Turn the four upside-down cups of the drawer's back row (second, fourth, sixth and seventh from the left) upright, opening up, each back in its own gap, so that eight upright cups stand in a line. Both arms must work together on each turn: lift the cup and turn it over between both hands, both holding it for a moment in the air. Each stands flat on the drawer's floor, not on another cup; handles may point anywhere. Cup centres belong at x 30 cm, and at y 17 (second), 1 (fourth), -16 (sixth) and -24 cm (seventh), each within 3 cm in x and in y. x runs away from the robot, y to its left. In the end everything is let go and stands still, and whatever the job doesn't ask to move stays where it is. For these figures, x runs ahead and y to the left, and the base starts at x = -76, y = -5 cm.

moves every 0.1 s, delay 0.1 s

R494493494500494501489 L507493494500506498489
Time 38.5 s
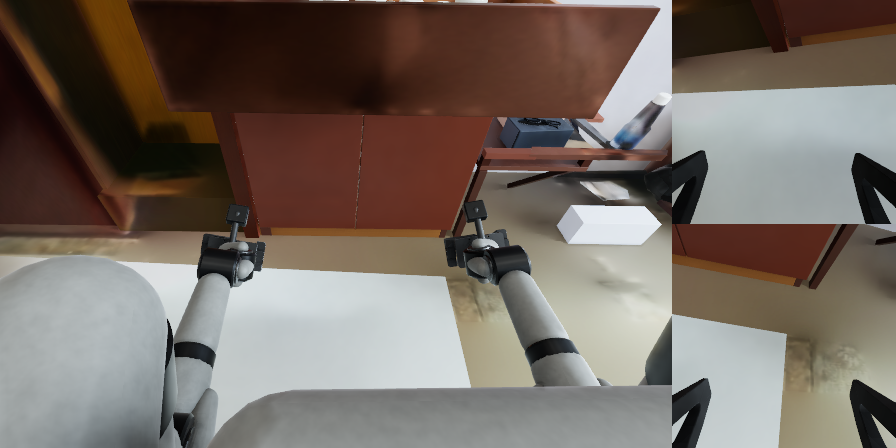C546 R584656386513565575597478503089e575604267 L441658382484567572597523500089e453604265

R485486489500488503489 L513485489500512497489
R479481481500481505494 L518480480499519496493
R474481474499476506500 L522480473498523495500
R474479470498475505500 L525478471498526494500
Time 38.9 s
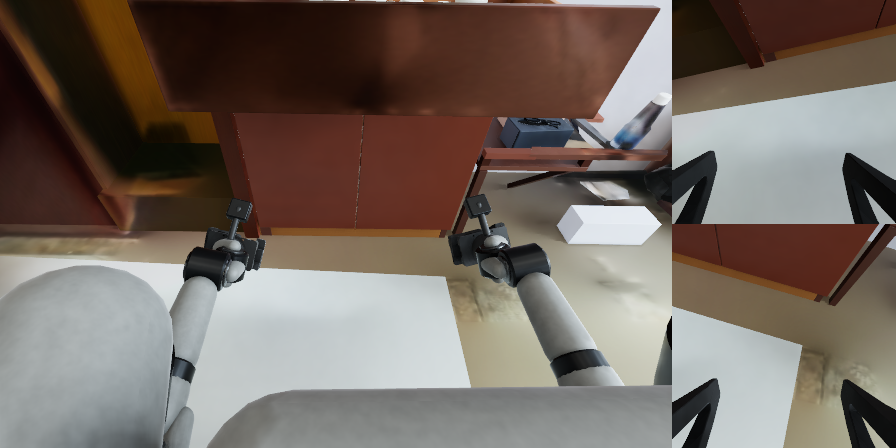C546 R578648382494563577596482522078e583603261 L448650378503565576597518481078e446603259

R475478470498475505500 L524476471498526494500
R476476472499475505500 L522474473499525495500
R476475473500475505500 L524472474500525495500
R474475472500474506500 L525473473500526494500
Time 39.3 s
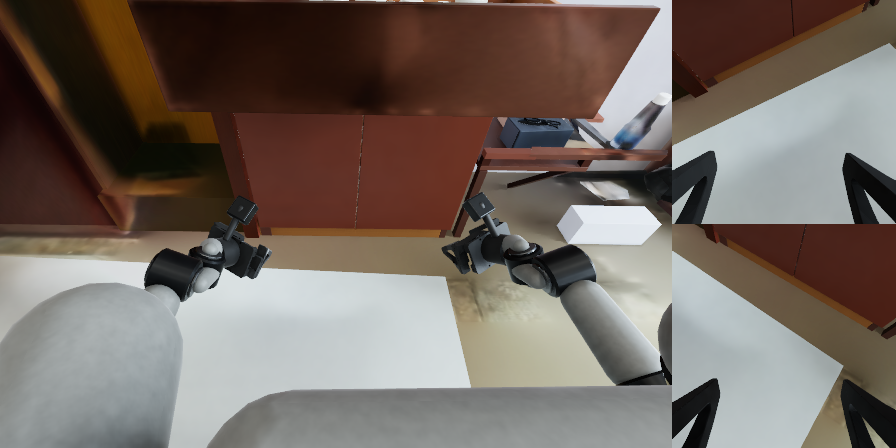C546 R567637370463563568583489555078e596597252 L459639368535564568584510447078e432597250

R474475472499474506500 L525473472500526494500
R474475472499475505500 L526473472499525495500
R474473473500475506500 L527473473499525495500
R474473472500474506500 L526472473500526494500
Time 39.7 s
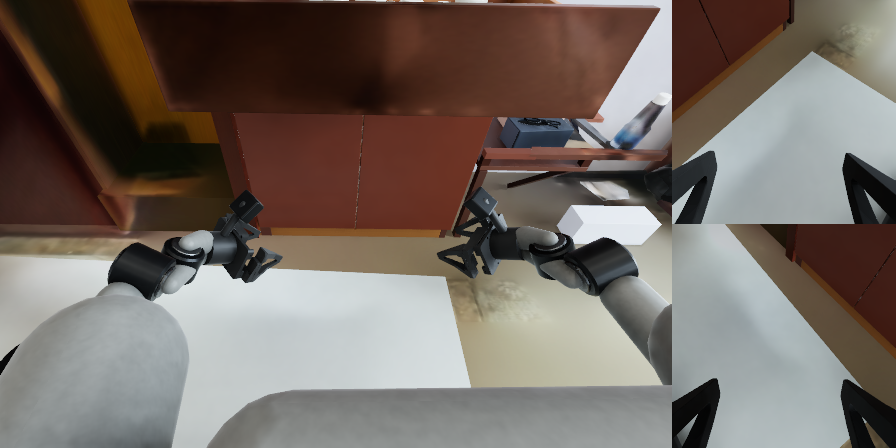C546 R556626360436559549558495581078e606589249 L469627357562559551561504421078e423589246

R475473472500475506500 L525471473500526494500
R475472474500476506500 L525472474499525494500
R476473476500476505500 L524472476500524494500
R480475480501479505500 L520472481501521495500
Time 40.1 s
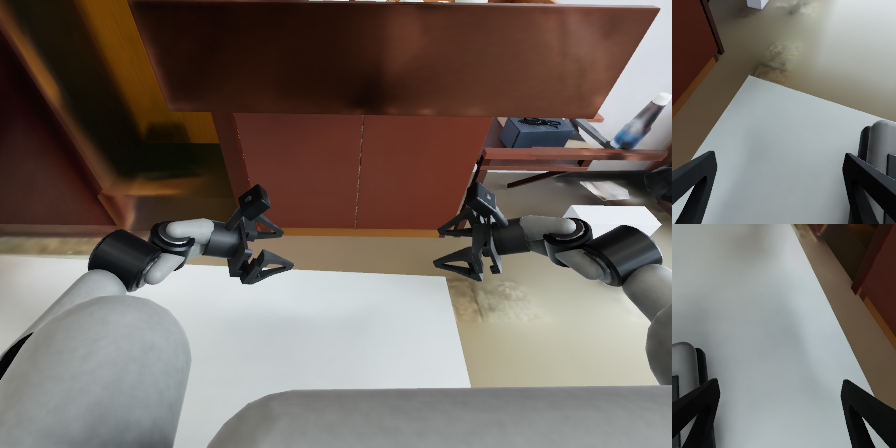C546 R546615348418553523526499596078e610583250 L480616346581553525529500404078e418584247

R482477482500482505500 L518477482500518496500e492485512
R485484485499486504500e506488510 L514482485499515497500e493486511
R488487487500488503500e506489509 L510485489500512498500
R495492495500494501500 L505492494500506498500
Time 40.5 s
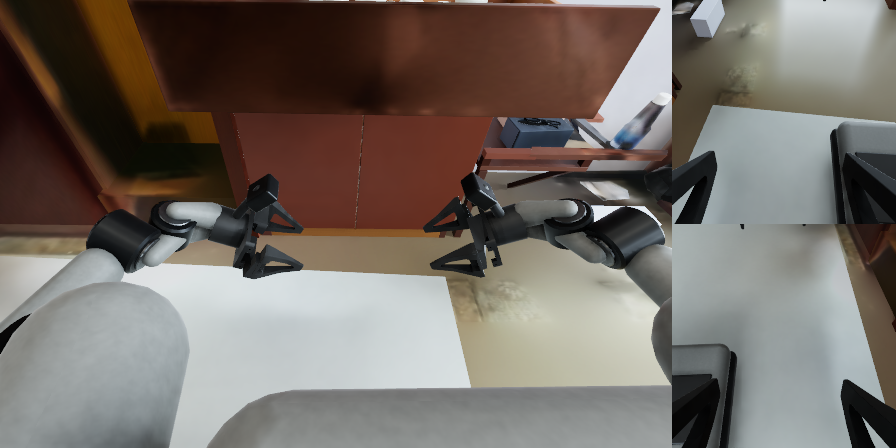C546 R539607341413548503503500600078e612580253 L487607340587548505505501400078e416580251

R498497499 L502497497
hold
hold
hold
hold
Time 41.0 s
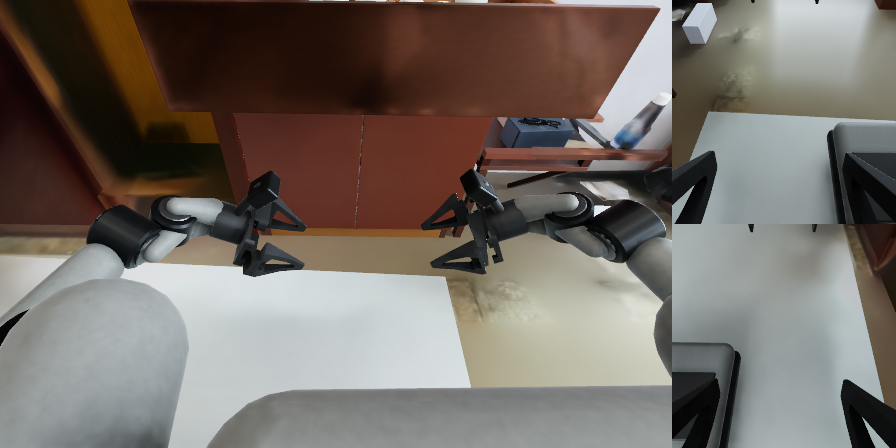C546 R538605340412548500499499600078e613578254 L488606339588547502502502400078e416579251

hold
R500493499e500493500 L500493499e499491501
R500486499e500486500 L500486499e499485501
R500482501e498482499 L499482501e501481500
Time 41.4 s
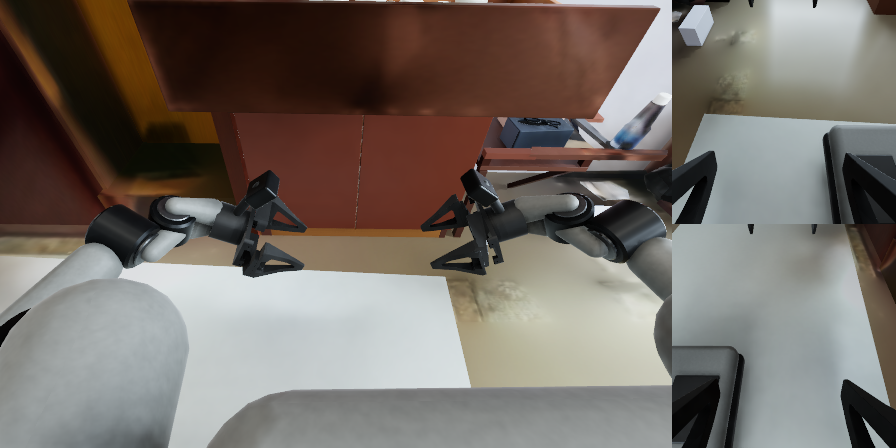C546 R538604339412547498499501600078e613577255 L488605338589546500500500400078e415578252

R501480503e496479499 L499481504e504479500
R500478502e495477498 L499480503e505476499
R501478502e495476498 L499479503e504476499
R500479502e495477498 L499480503e505477499
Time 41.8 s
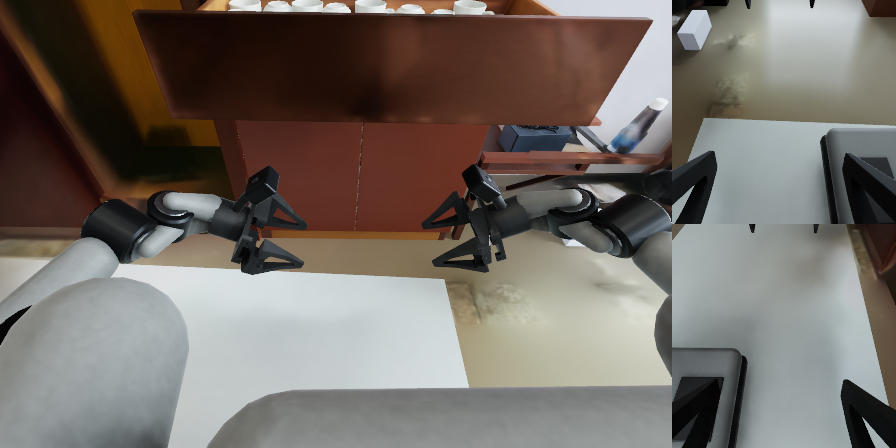C545 R538599342412547496496501600078e616572259 L488599339589546501501500400078e416573252

R500478502e494475498 L499478503e506475499
R501477502e495476498 L499478503e505475499
R499477501e496477498 L500478502e504476499
R499479501e495478498 L500480502e505477499
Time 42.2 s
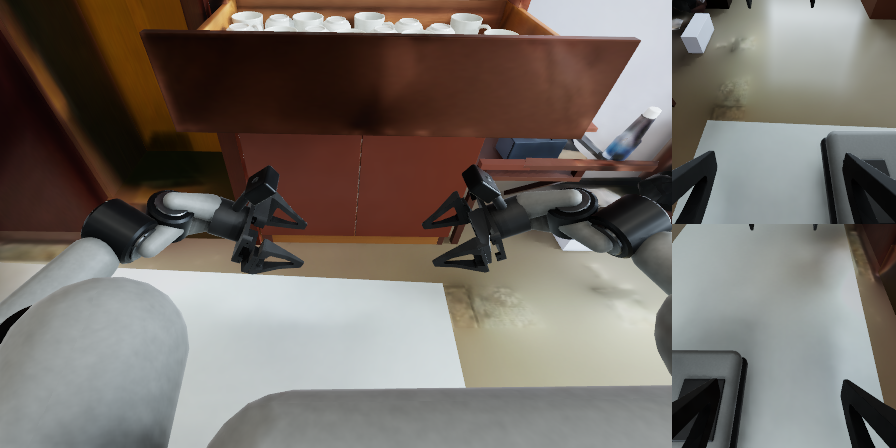C546 R537602339412548497497501600078e614575256 L487602337589546502502500400078e415576249

R500478502e495476498 L499479503e505476499
R500478501e496476498 L499478503e504476499
R500479501e495478497 L499480502e505477498
R500478501e495476498 L499479502e505475498
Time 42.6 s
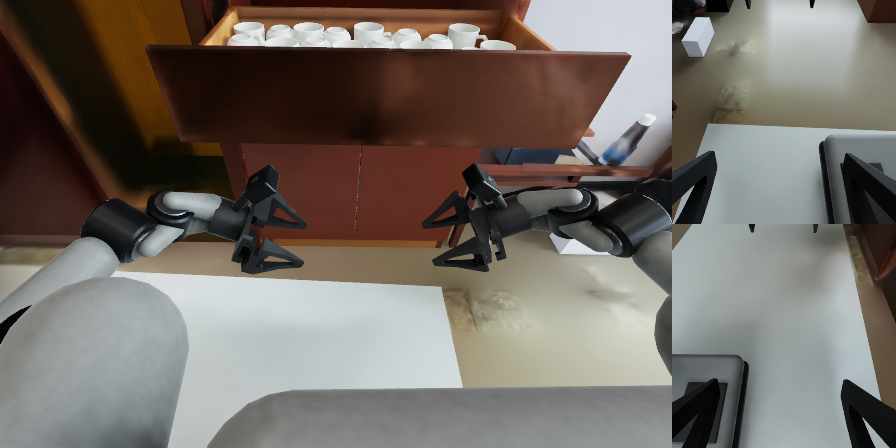C545 R537600339412548497497501600078e614573256 L487600337589546501501500400078e415574250

R500477501e496476498 L499478503e504475499
R500479502e495477498 L499480503e505477499
R500478502e494476498 L499479503e506475498
R500477502e495476498 L499479503e505475499
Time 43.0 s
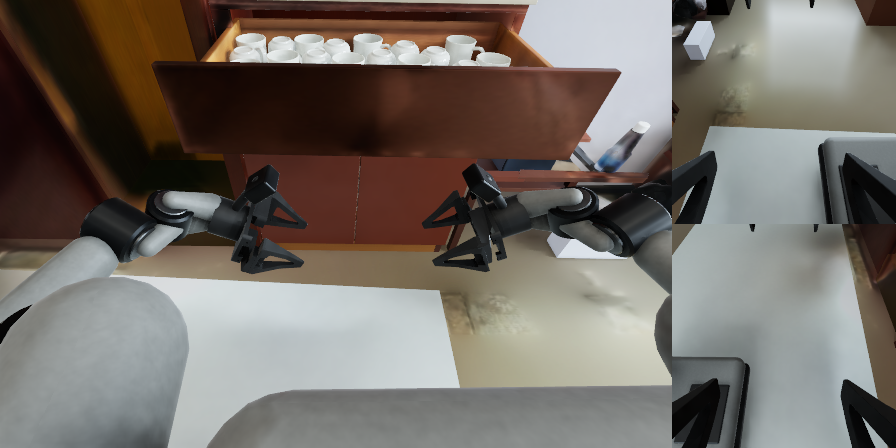C546 R540603338412548498498501600078e616575254 L490603337589546500500500400078e416576250

R499477501e496477498 L500478502e504476499
R499479501e495478498 L500480502e504477498
R500478501e495476498 L500478502e505476498
R500477501e496476498 L499478503e504476499
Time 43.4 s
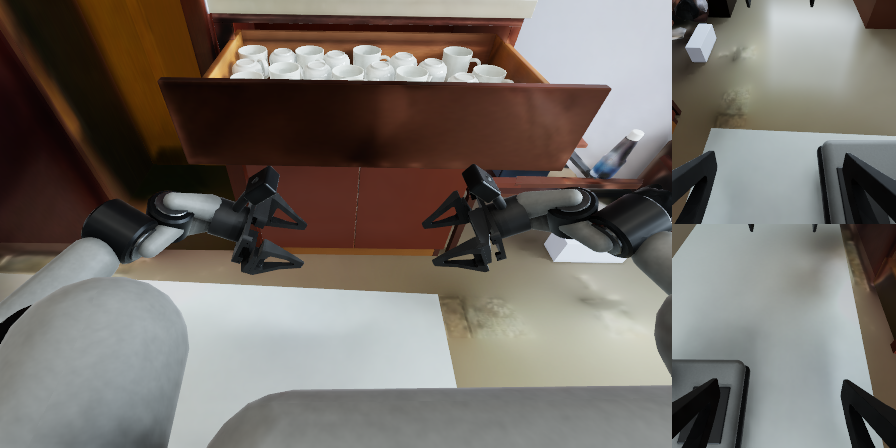C546 R541604336412548499499501600078e617577251 L491604334589546499499500400078e417578249

R500479501e495478498 L499479503e505477499
R500478502e495476498 L499478503e505475498
R500478502e496476498 L499478502e504475499
R500479501e495478497 L499480502e505477498
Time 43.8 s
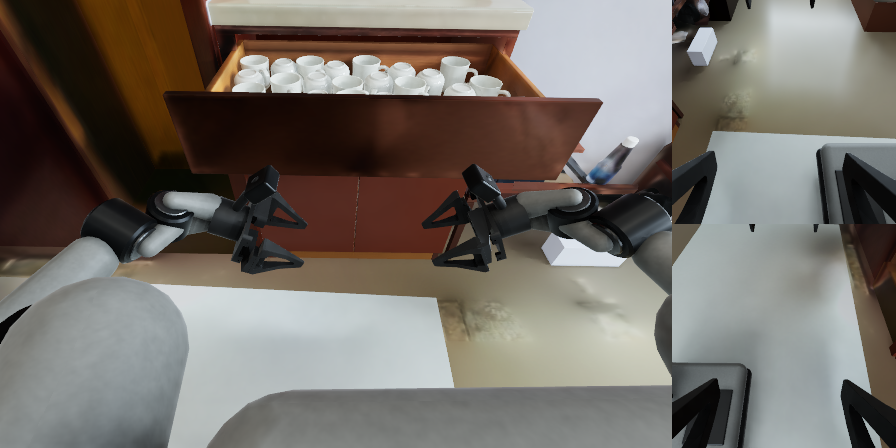C546 R537601339412547498498501600078e613574255 L487601338589546500499500400078e413575252

R500477502e494476497 L499479503e506475498
R500477502e495475498 L499478503e505475499
R500478501e496477498 L499479502e504476499
R499479500e495478498 L500480502e504477499
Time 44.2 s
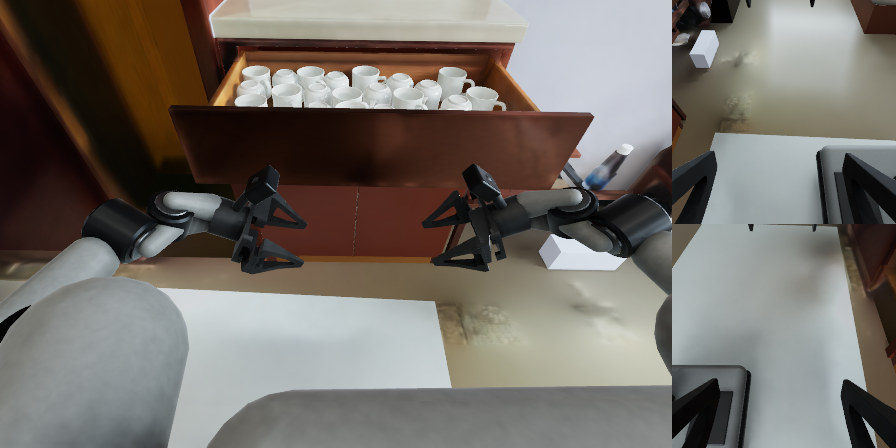C546 R535604343412548499499501600078e610576258 L485604342589546499499500400078e411577257

R499478501e495476498 L499478503e505476499
R500477501e496476498 L499479502e504476499
R500479501e495478498 L499480502e505477498
R500478501e495476498 L499478502e505475498
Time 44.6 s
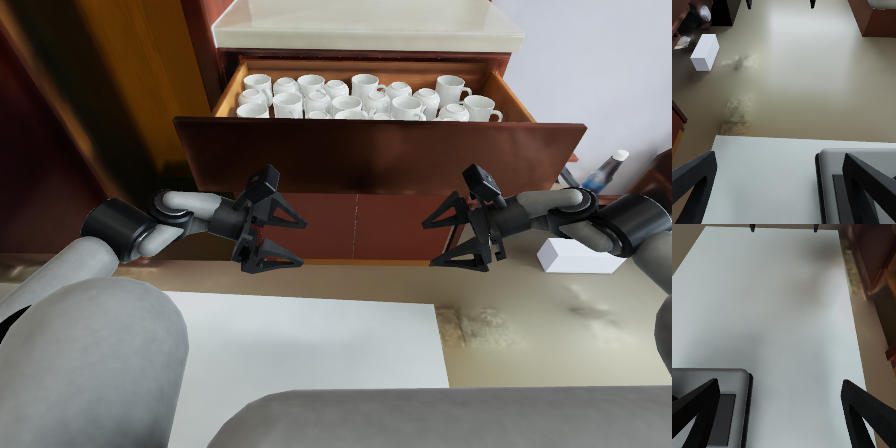C546 R540602341412548498498501600078e616575257 L490602340589546500500500400078e417576254

R500477502e496476498 L499478502e504475499
R500479502e495477498 L500480503e505477499
R500478502e494476497 L499479503e506475499
R500478501e495476498 L499479503e505475499
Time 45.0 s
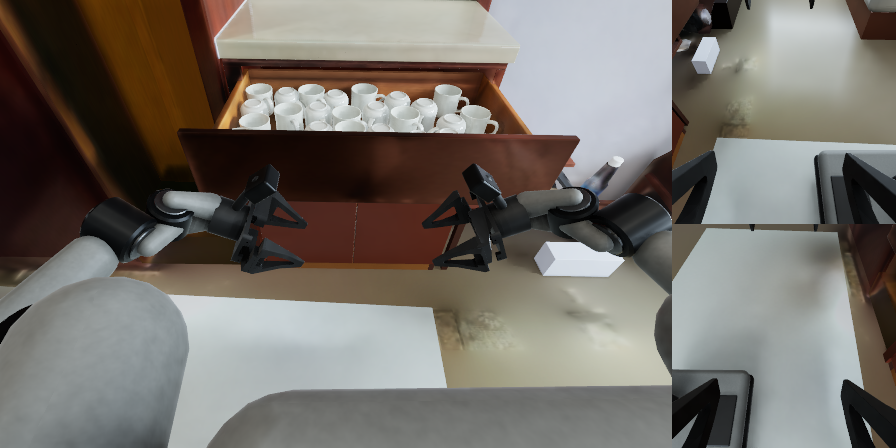C546 R537601339412548499499501600078e613573255 L487600338589546499499500400078e413574253

R499477501e496477498 L499478502e504476499
R499478500e495478498 L499480502e504477499
R500477501e495476498 L499478503e505476499
R500478501e496476498 L499478502e504476499
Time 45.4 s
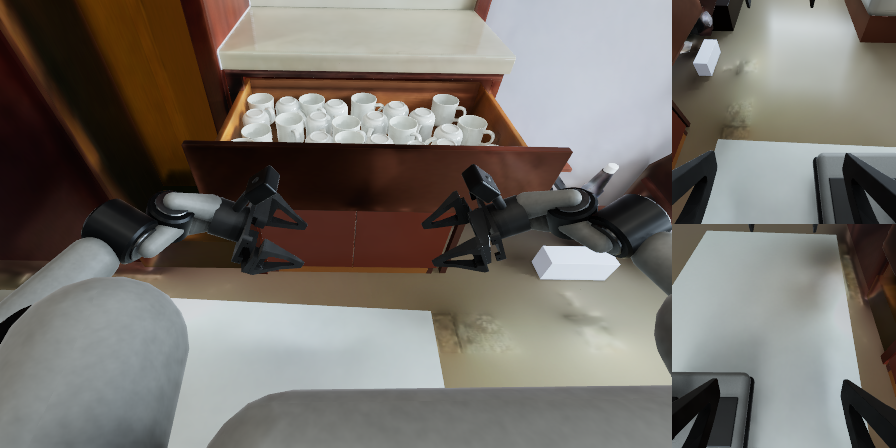C546 R538603339412548498498501600078e614576255 L488603337589546500500500400078e415576251

R500479501e495478498 L499479503e505477499
R500478502e495476498 L500478503e505475499
R500477502e496476498 L499478503e504475499
R500479501e495477498 L499480502e505477498
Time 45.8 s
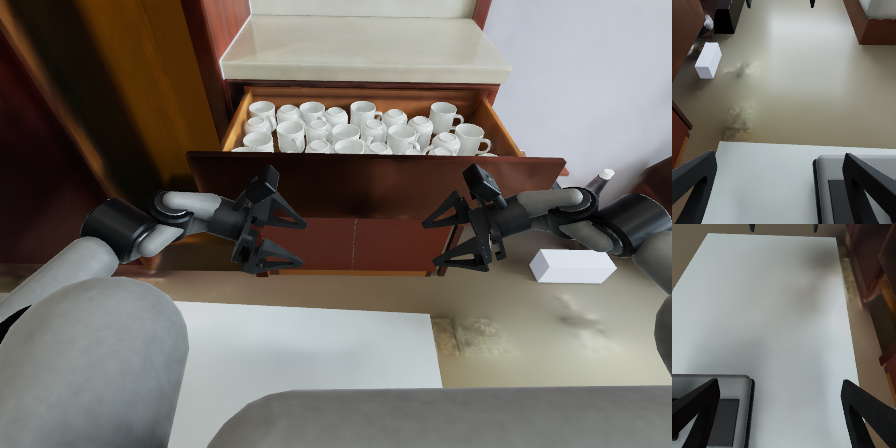C545 R537600340412548497498501600078e613573256 L486600338589546500500500400078e413574252

R500478501e495475497 L499478503e506475498
R500477502e495476498 L499478503e505475499
R499479501e496479498 L500480502e504477499
R500487501e495486498 L500488501e504485498
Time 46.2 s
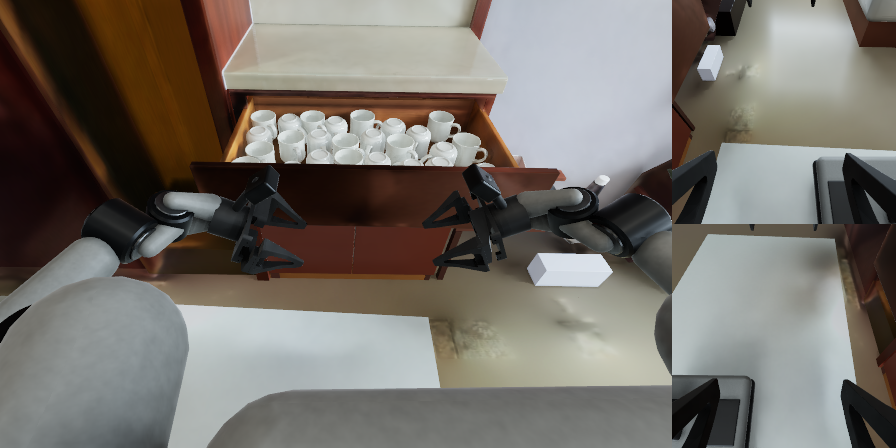C546 R539602339412548498499501600078e615575254 L489602338589546500500500400078e415576251

R500492501e495491498 L499493502e505490498
R500498501e496496498 L499498502e504495499
Re496498498 L499500502e504497499
Re496498498 L499500502e504498499
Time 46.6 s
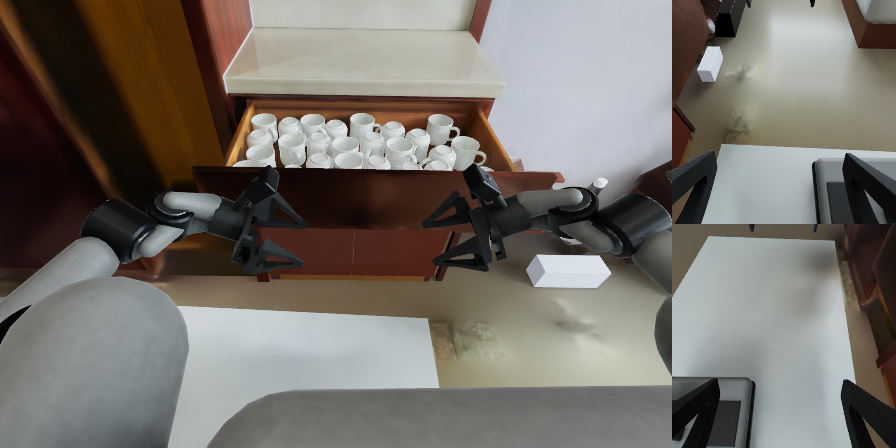C546 R540602338412548498498501600078e616574253 L490602337589546500500500400078e416575250

L500500502
L499500502
L499500502
R499498501
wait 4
B505500499
B510500500
B515500500
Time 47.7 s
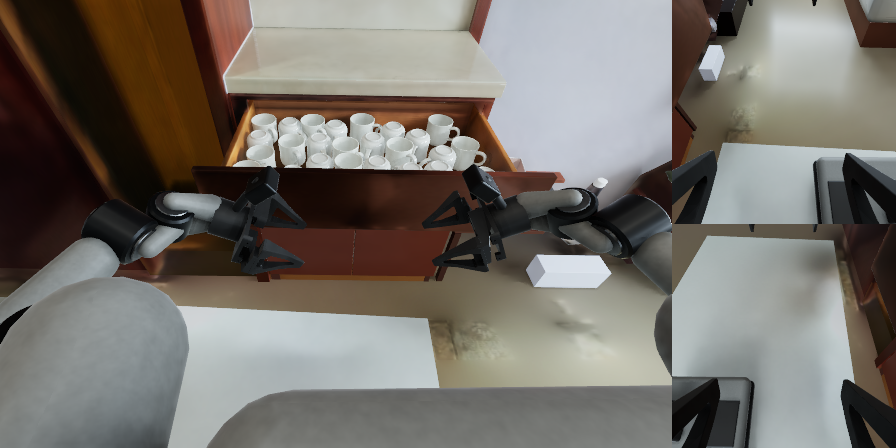C546 R540602338412548499499500600078e616575254 L490602337588547501501501400078e417575251

B518500500
B519500500
B519500500
B519500500
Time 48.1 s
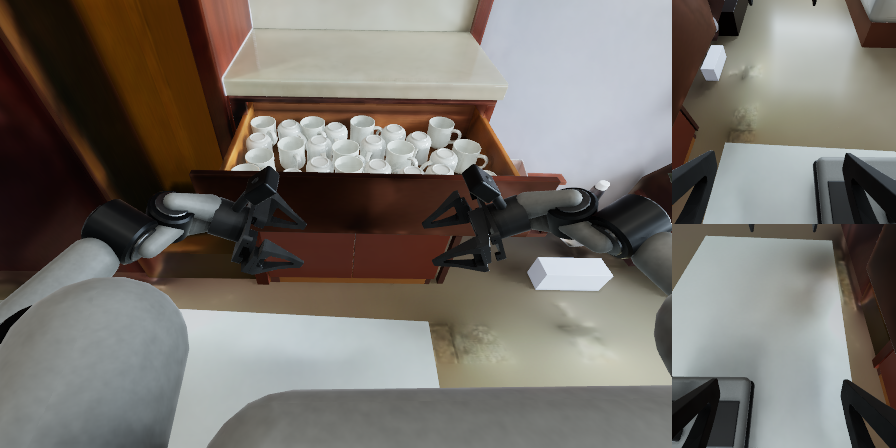C546 R540603340412548499499500600078e615575255 L489603339588547500500500400078e416576253

B519500500
B519500500
B519500500
B519500500
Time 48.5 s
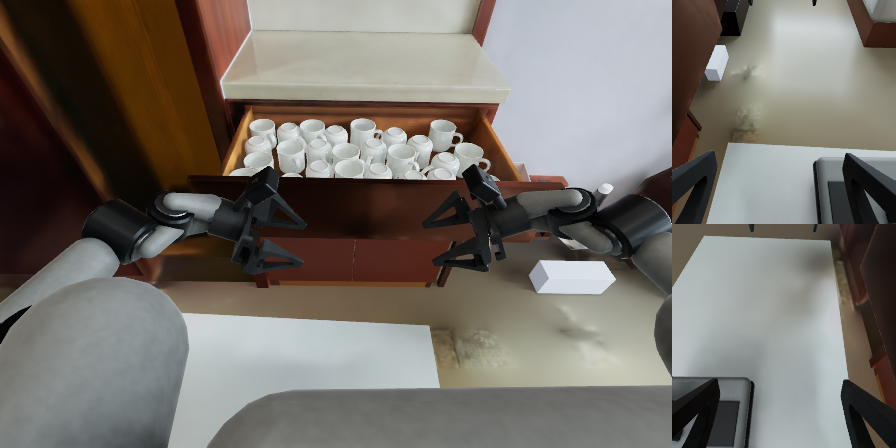C546 R539604342412548498498500600078e615577258 L488604341588547501501501400078e415578254

B519500500
B519501500
B519501500
B519501500
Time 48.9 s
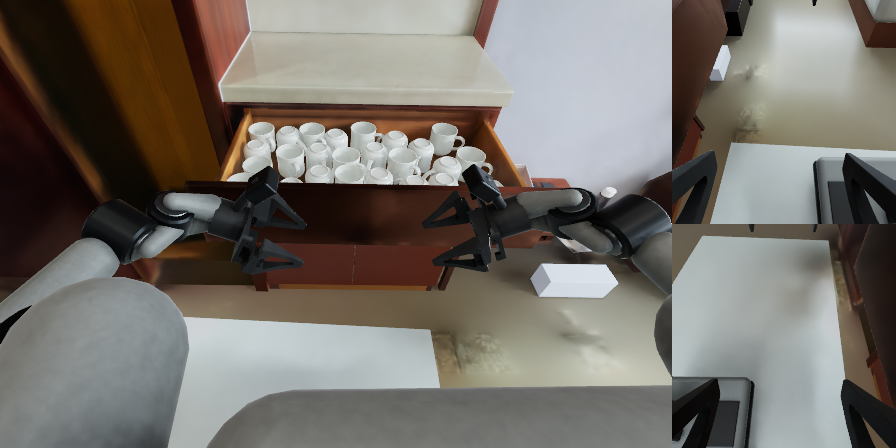C546 R538602339412548498498500600078e615575255 L488603337588547502502501400078e415576250

B519501500
B519501500
B519501500
B519501500
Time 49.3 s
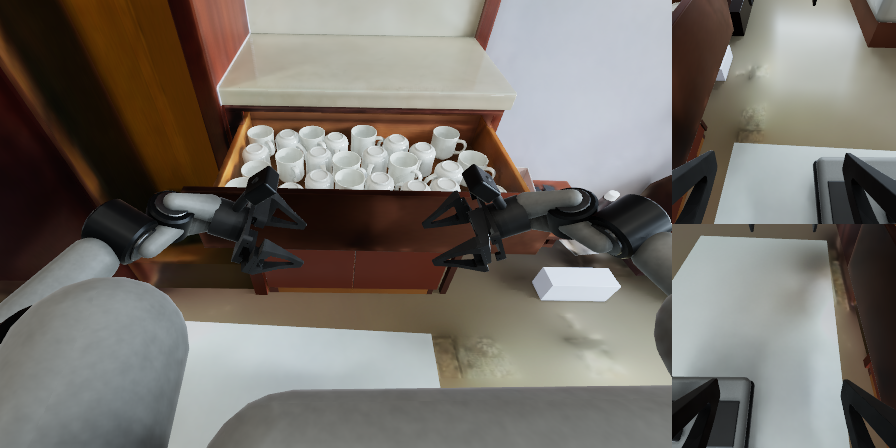C546 R537601340412548499499500600078e613574254 L487602339588547500500501400078e413575253

B519501500
B519501500
B519501500
B519501500
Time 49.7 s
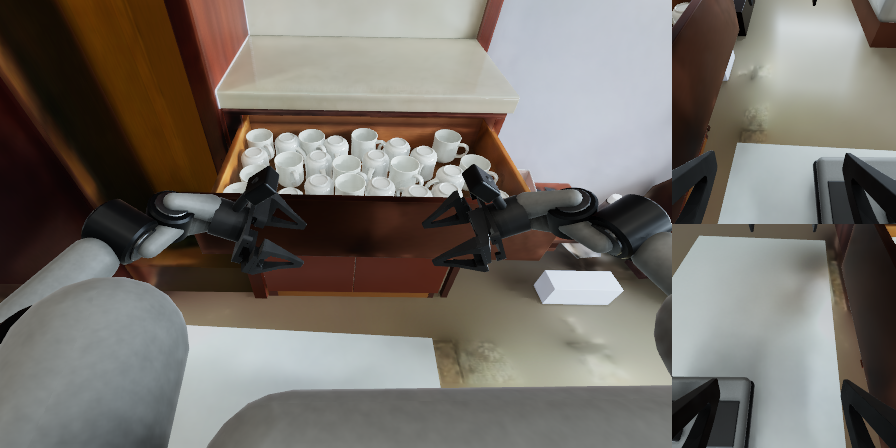C546 R539604339412548498498500600078e615577254 L489604338588547501501501400078e416578251

B519501500
B519501500
B519501500
B519501500
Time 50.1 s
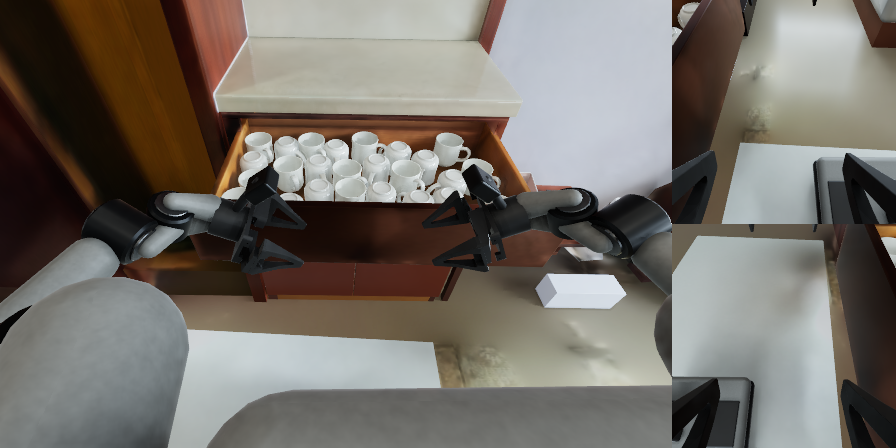C546 R537604340412548499499500600078e613576255 L487604339588547501500501400078e413577252

B519501500
B519501500
B519501500
B519502500
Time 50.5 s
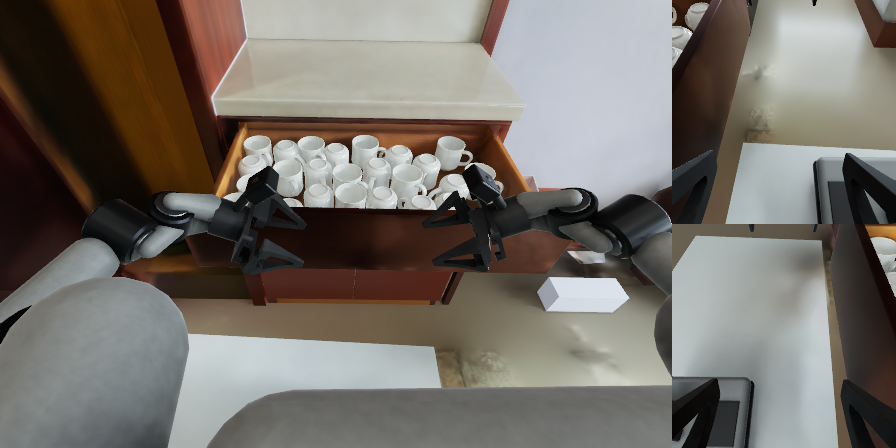C546 R539603341412548498498500600078e615576256 L488604339588547501501501400078e416577252

B520502500
B520502500
B520501500
B519501500
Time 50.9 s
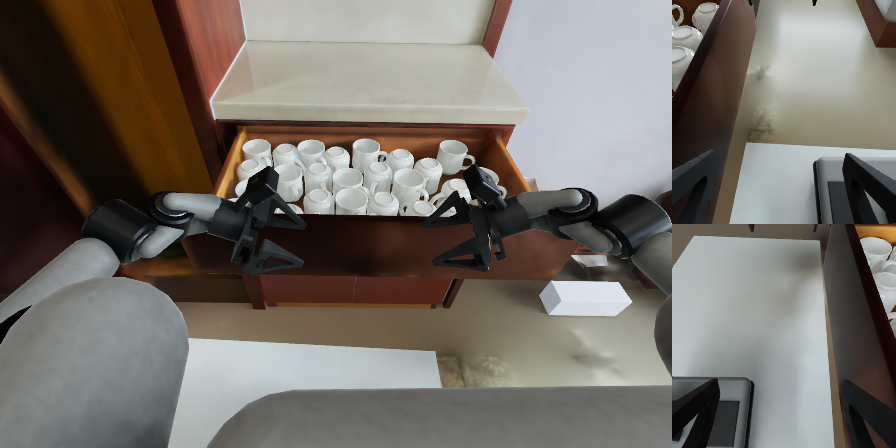C546 R536604337412548499499500600078e612576252 L486604336588547501501501400078e413577249

B519501500
B519501500
B519501500
B519501500
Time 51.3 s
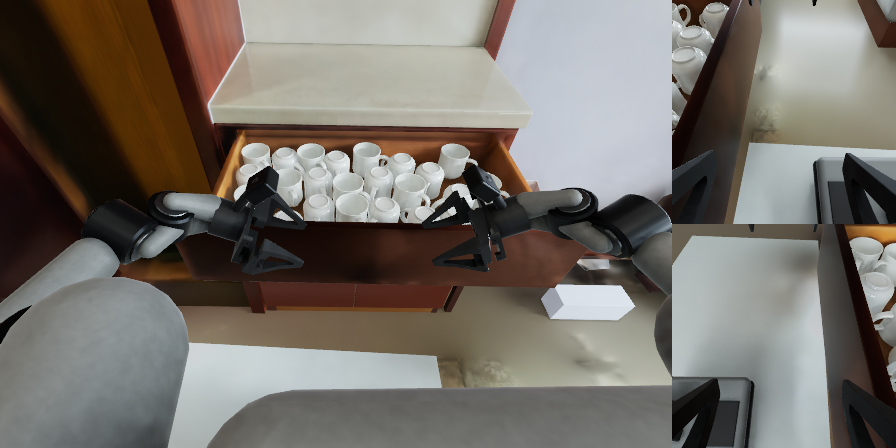C546 R536603337412548499499500600078e612576252 L486603336588547500500501400078e412577250

B519501500
B519501500
B519501500
B519501500
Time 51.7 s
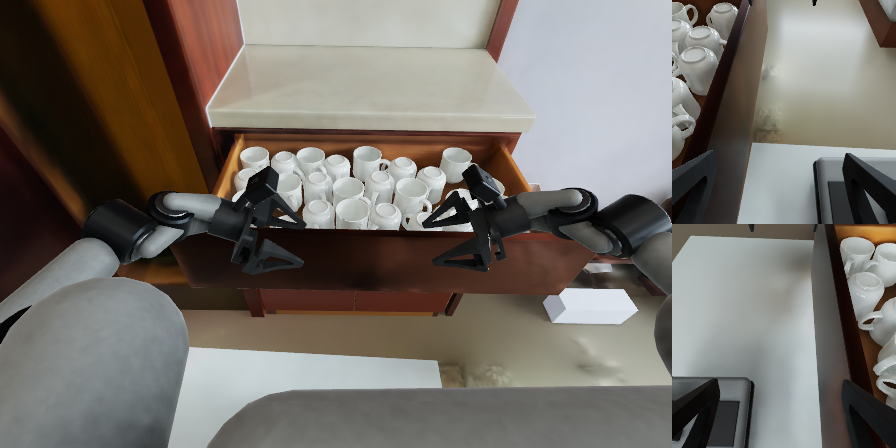C546 R537602339412548498498500600078e613575254 L487603337588547502501501400078e414576250

B519501500
B519501500
B519501500
B519502500
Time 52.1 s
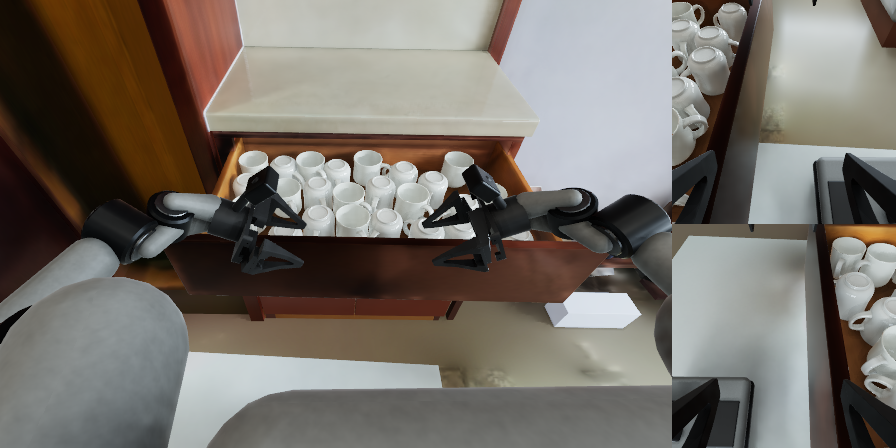C546 R538604344412548499499500600078e614576259 L487604342588547501501501400078e414577255

B519502500
B519502500
B519501500
B519501500
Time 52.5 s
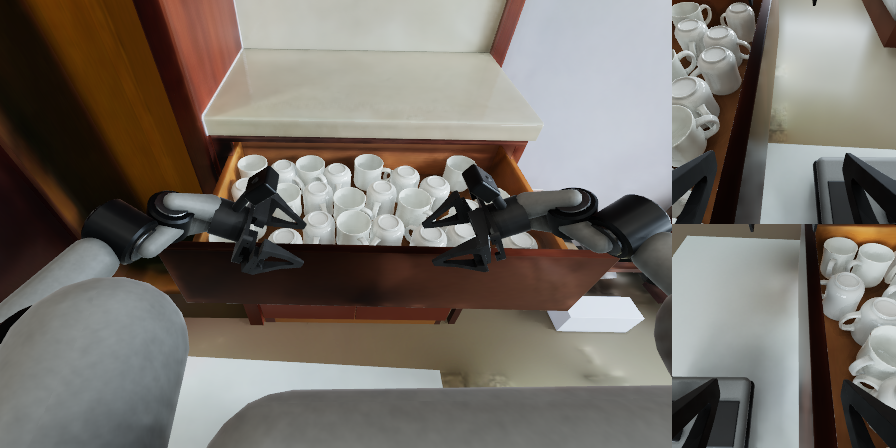C546 R538603340412548499499500600078e613575255 L487603339588547500500501400078e414576253

B519501500
B519501500
B519501500
B519501500
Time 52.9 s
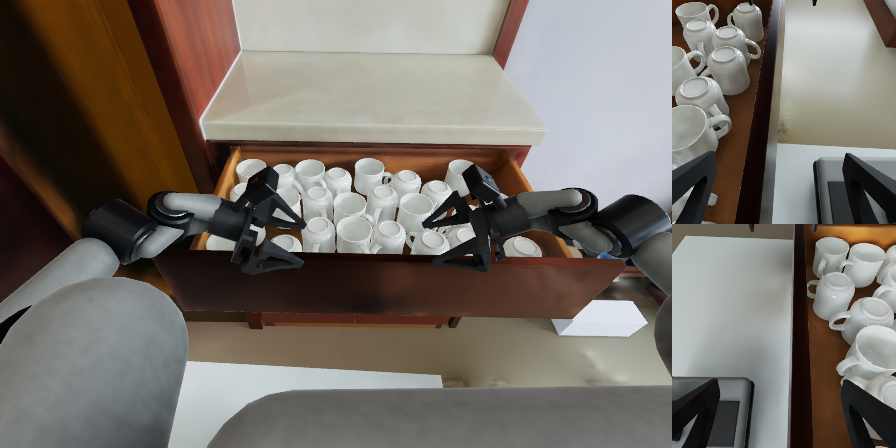C546 R533604339412548498498500600078e609577255 L482605337588547502502501400078e410578250

B519501500
B519501500
B519501500
B519501500
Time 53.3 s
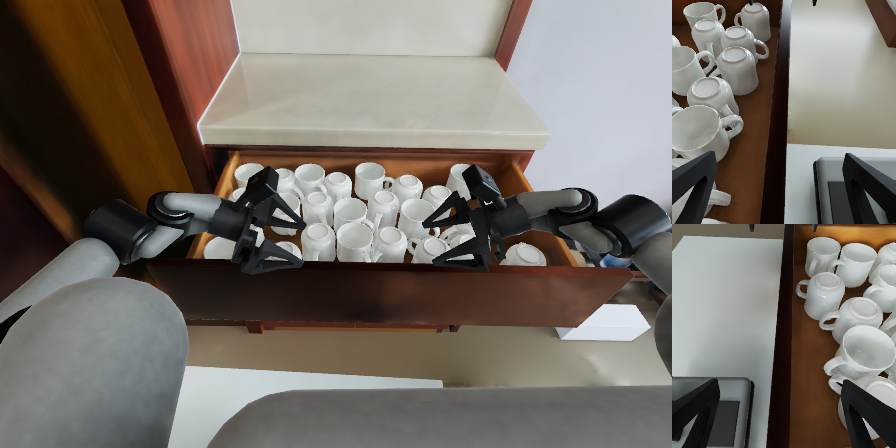C546 R538602342412548498498500600078e614575257 L487603340588547502501501400078e415576253

B519501500
B519501500
B519502500
B519502500
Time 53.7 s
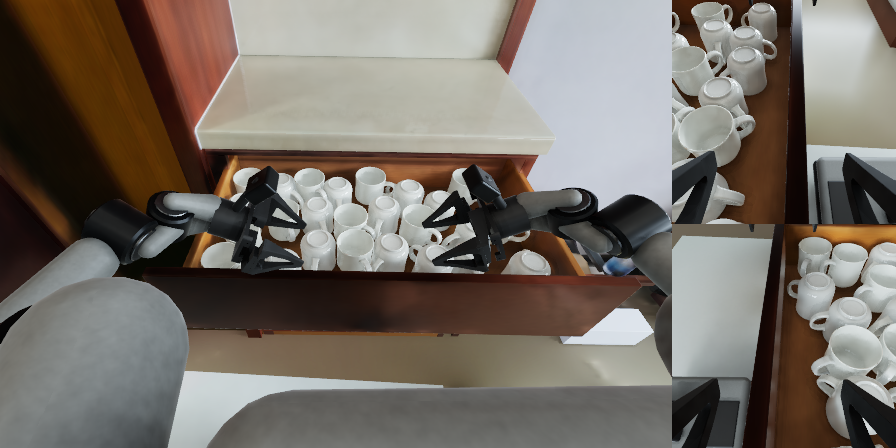C546 R539603339412548499499500600078e614576254 L488603338588547500500501400078e415577252

B519502500
B519501500
B520501500
B520501500
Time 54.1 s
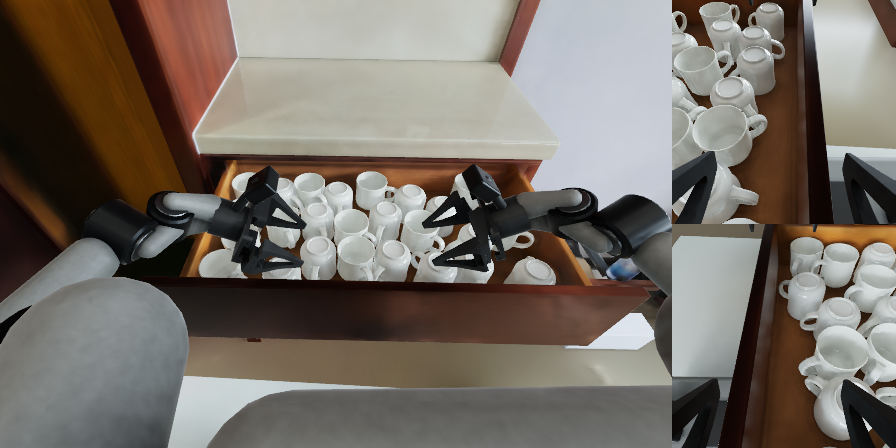C545 R542602342412548498498500600078e618575257 L491602340588547501501501400078e419575253

B520501500
B519501500
B519501500
B519501500
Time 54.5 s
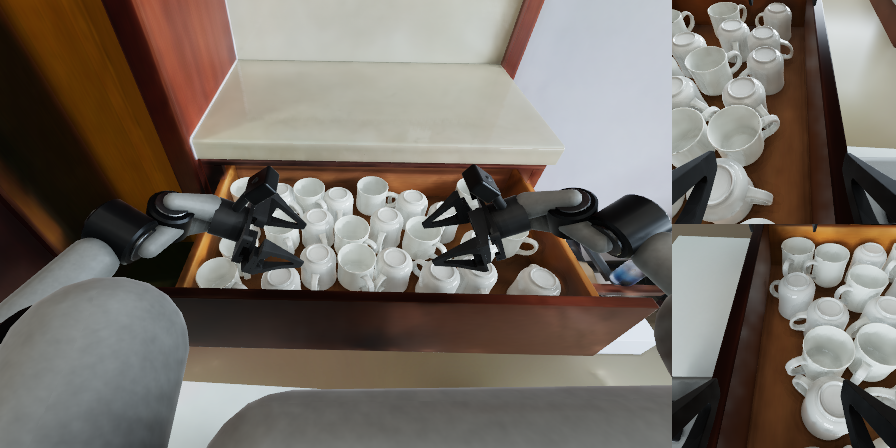C546 R537603341412548499499500600078e613576256 L487603340588547501500501400078e414577254

B519501500
B519501500
B519501500
B519501500
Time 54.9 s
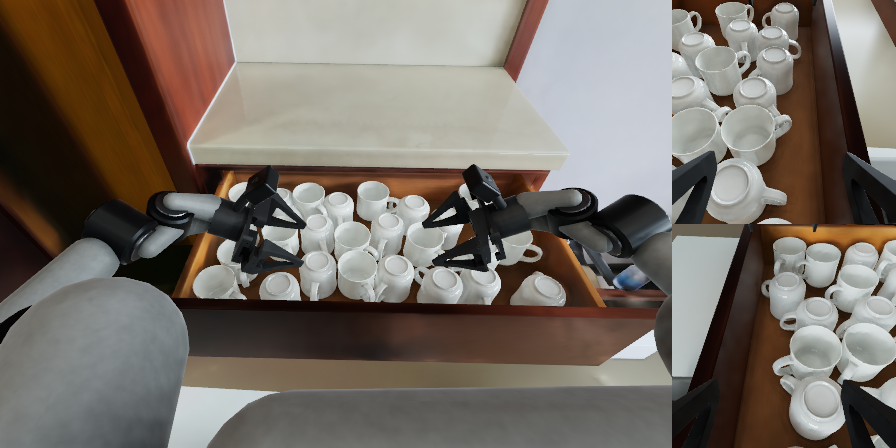C546 R539603342412548498498500600078e615576257 L488603340588547501501501400078e415577253

B519501500
B519501500
B519502500
B519502500
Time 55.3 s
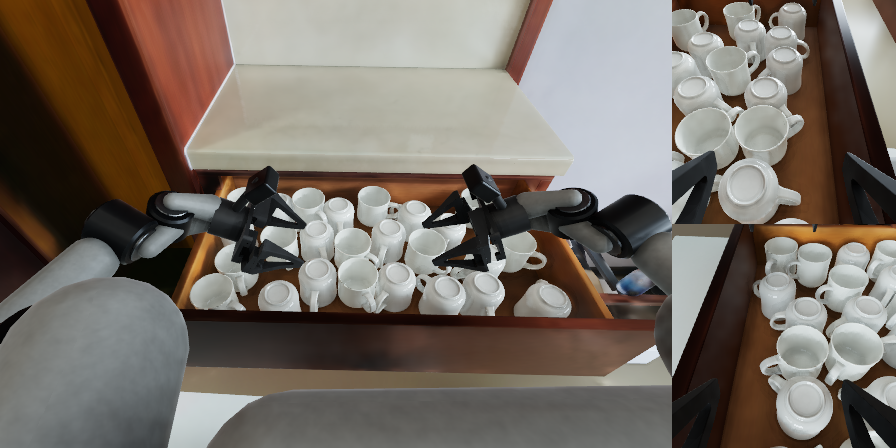C546 R540603340412548498498500600078e616576256 L489603338588547502502501400078e417576251

B519502500
B519501500
B519501500
B519501500
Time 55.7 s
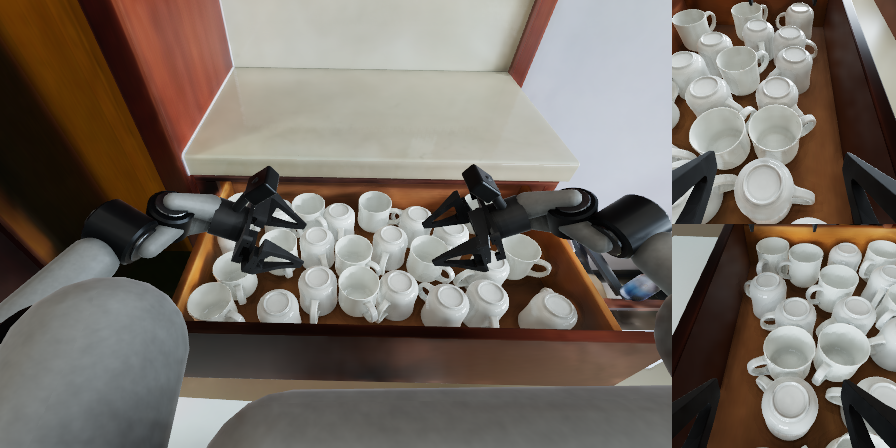C546 R534603341412548498498500600078e610576257 L484604340588547502501501400078e411577253

B519501500
B519501500
B519501500
B519501500
